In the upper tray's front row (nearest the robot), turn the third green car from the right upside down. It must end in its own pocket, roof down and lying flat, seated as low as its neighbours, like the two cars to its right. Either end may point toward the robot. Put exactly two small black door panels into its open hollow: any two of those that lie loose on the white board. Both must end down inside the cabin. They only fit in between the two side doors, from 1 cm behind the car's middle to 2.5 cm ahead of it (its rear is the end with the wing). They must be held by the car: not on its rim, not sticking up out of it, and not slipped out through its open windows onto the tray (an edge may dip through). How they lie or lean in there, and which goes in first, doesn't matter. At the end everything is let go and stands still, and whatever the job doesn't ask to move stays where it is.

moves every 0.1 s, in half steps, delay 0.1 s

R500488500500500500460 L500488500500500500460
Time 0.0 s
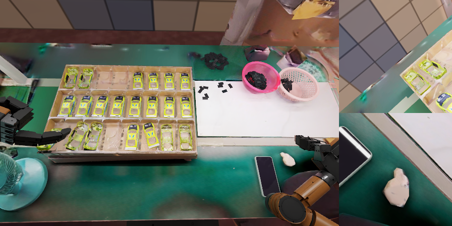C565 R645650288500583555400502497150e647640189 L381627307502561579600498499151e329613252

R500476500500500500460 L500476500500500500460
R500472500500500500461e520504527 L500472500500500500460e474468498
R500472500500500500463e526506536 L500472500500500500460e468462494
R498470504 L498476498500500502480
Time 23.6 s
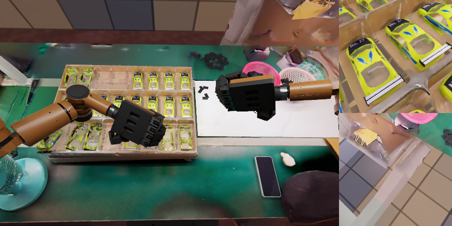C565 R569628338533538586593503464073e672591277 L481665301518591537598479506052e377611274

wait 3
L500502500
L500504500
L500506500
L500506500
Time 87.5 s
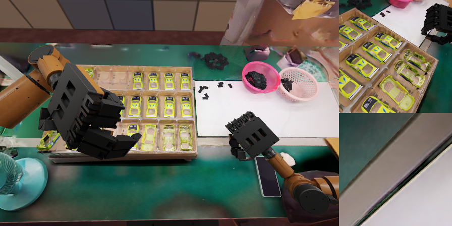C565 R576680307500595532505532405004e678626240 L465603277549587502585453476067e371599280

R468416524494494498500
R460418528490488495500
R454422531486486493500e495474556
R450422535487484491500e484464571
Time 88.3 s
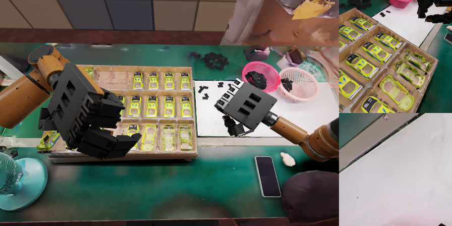C565 R557650317506599513526511404004e674606268 L465603277549587502585453476067e371599280

R503482522502500492500e490438531
R502494504
hold
hold
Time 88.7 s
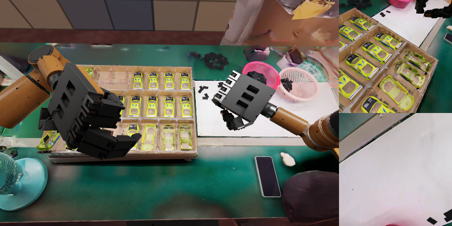C565 R555646320508599513528511405004e670592278 L465603277549587502585453476067e371599280

R494500502500500500500e496502502
R479502509e482510507
R457504515e461520514
R435506518502500502500e443534514
R415508517e429552510
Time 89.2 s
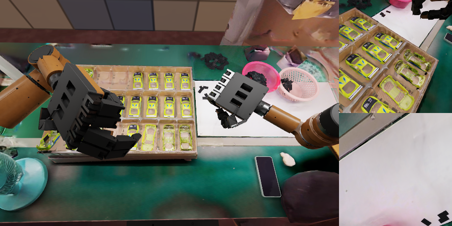C565 R549646323508599514528511405004e664593280 L465603277549587502585453476067e371599280

R399514510500498504500e411548510
R387512505e399550506
R378518494e386542501
R371518482496498500500e376534494
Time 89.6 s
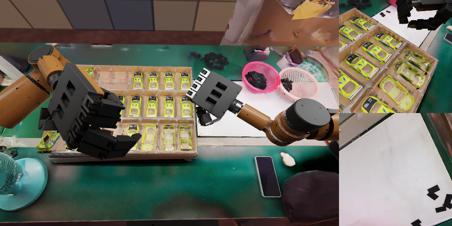C565 R527649325506599515529512405004e645602282 L465603277549587502585453476067e371599280

R370518468e377530484
R373518454496496498500e378530470
R379522440494496498500e384522463
R392522435494496498500e392516457
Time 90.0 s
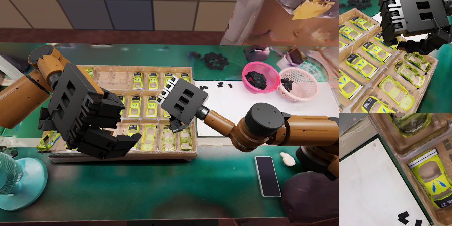C565 R501654318508599513530510405004e619608278 L465603277549587502585453476067e371599280

R404520430494496496500e405510456
R420518433494496496500e419504457
R436514440494496496500e436502460
R455512453e454502469
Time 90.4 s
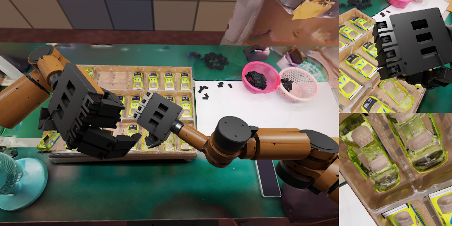C565 R482658305511599509533505406004e600610270 L465603277549587502585453476067e371599280

R474508468e473498484
R491502489e490498495
hold
hold
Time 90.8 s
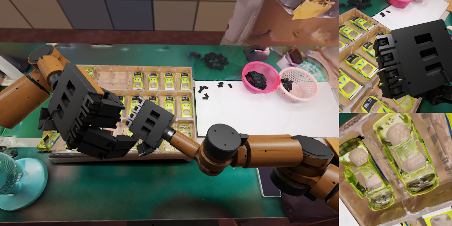C565 R477659300511599508533504406004e595610266 L465603277549587502585453476067e371599280

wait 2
R500520500e498506494
R500560498e493516482
R500568496e491518477
R502536496e495510488
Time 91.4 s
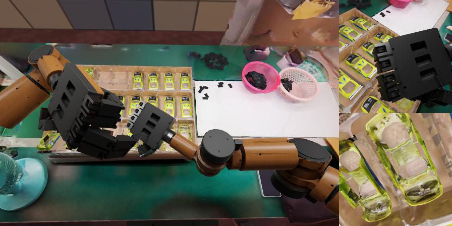C565 R477667300511599508533504406004e594612264 L465603277549587502585453476067e371599280

R500508498
hold
hold
hold
R500500500498500498514
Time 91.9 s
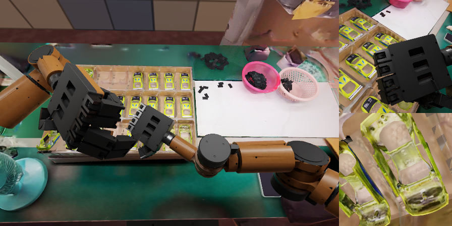C565 R477669299511599508533504406004e594613263 L465603277549587502585453476067e371599280

R500500500498500498514
R500500502500500500505
hold
hold
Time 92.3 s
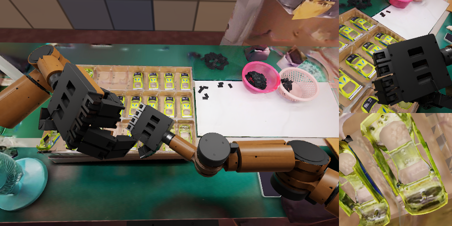C565 R477669299512599508533503406019e593612263 L465603277549587502585453476067e371599280

hold
hold
hold
R500496500
R500492500
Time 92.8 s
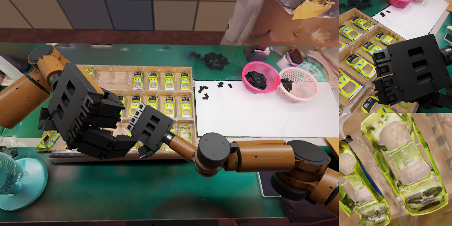C565 R477669299512599507534503406018e593612263 L465603277549587502585453476067e371599280

R500480500500500500509
R500470500500500500509e508510500
R510460507503498510520e534530498
R517456509503498522517
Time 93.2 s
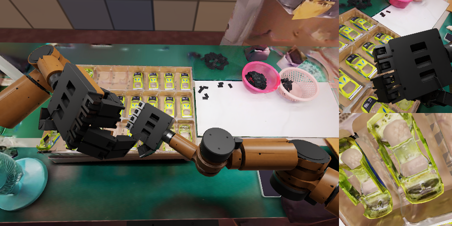C565 R478664300511599509534505406033e595613264 L465603277549587502585453476067e371599280

R525458518507500522524
R523458517507500520517
R513478509503500512506
R506496504
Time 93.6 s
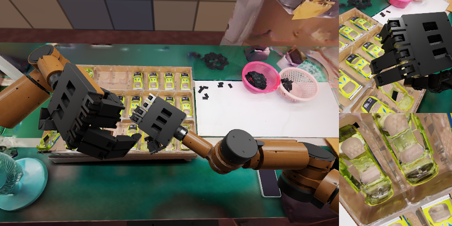C565 R481655303496599513533514407063e605620264 L465603277549587502585453476067e371599280

hold
hold
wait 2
R520502525500504498500e513496511
R573504589502514498500e548490531
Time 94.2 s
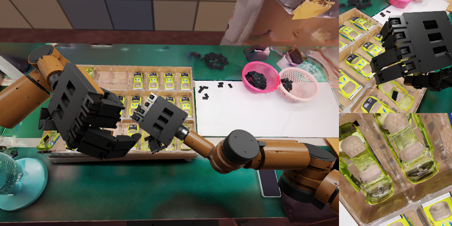C565 R483655304495599513533514407063e608620265 L465603277549587502585453476067e371599280

R634500657506526498500e591482552
R683492690508532499500e619472558
R699480683510534499500e627464548
R679474647510530499500e610464533
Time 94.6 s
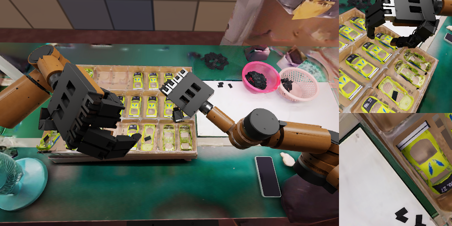C565 R513654336498599517514517403063e625616274 L465603277549587502585453476067e371599280

R617480589506518498500e573474517
R548492535502506500500e530488506
R510498507
hold
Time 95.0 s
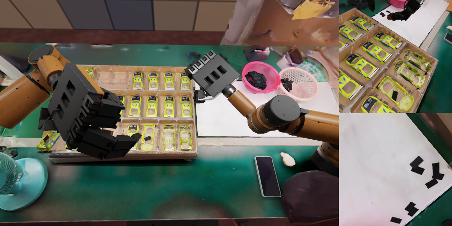C565 R533651352500598521504521402063e639612278 L465603277549587502585453476067e371599280

hold
hold
R505504508500502500500e500500500
R524520532500508500500e500500500
R546538561502512500500e500502498
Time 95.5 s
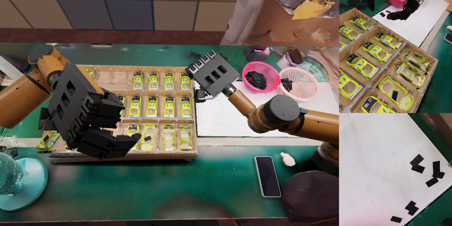C565 R534652353500598520502520402063e639612278 L465603277549587502585453476067e371599280

R569548580502516500500e502502498
R587552590504518498500e502502498
R595550590506516498500e502502498
R595546580504514496500e502504498
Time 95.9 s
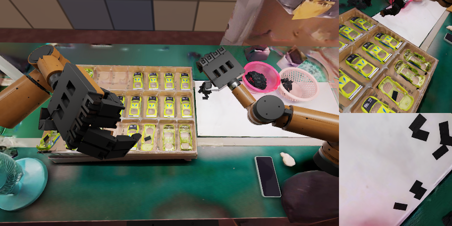C565 R549661371501597522490522403063e639612278 L465603277549587502585453476067e371599280

R588536568504510494500e502504498
R569524548504506496500e502502498
R544514529e502502498
R517506511e500500500
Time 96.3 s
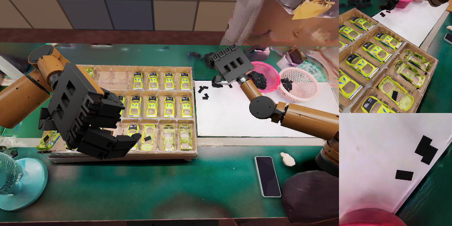C565 R565668383505597525485525404063e640613277 L465603277549587502585453476067e371599280

R504502502
hold
hold
hold
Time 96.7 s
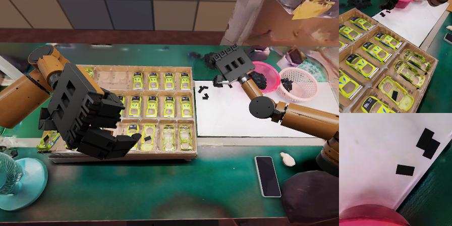C565 R566668384506597525485526405063e640613277 L465603277549587502585453476067e371599280

R508508500500502500500e498502498
R524528503e496508494
R538548504500502500500e493514490
R548556503e491518487
R548554499e493518486
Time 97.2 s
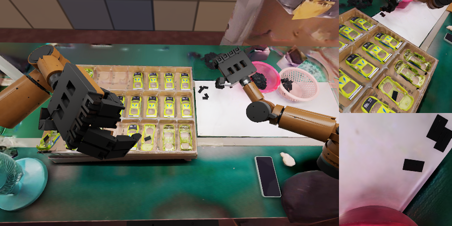C565 R572675385505597525483525405063e639615276 L465603277549587502585453476067e371599280

R538544498e495516488
R522526497e495510492
R508510497e500504496
hold
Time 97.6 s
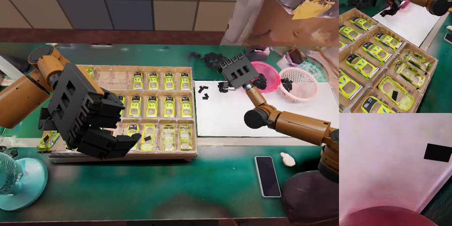C565 R579682385506597525483526405063e638617274 L465603277549587502585453476067e371599280

hold
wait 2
R500502500
R500504500
R500506500
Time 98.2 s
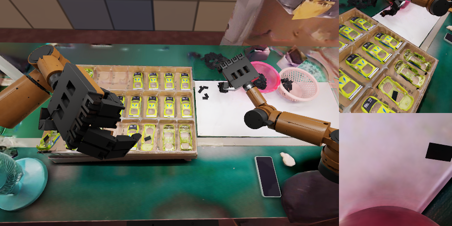C565 R579683385506597525483526405063e637618273 L465603277549587502585453476067e371599280

R500506500
R500506500
R500506500
R500504500
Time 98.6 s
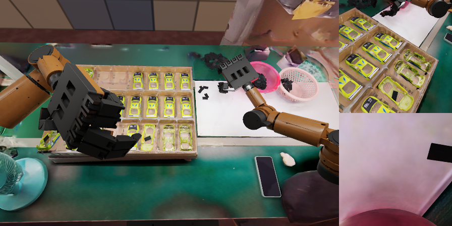C565 R579684385506597525483526405063e636618273 L465603277549587502585453476067e371599280

R500502500
R500504500
R500506500
R498506500
